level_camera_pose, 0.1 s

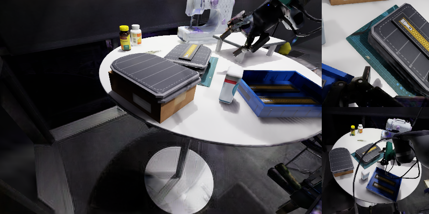R 238 170 555, -69 72 2, -32 -33 89, 85. Camera 273, 2 63 78, 100 -4 0
R559542389431572502468467589085

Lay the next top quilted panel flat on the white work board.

R560543388430572499437439548085
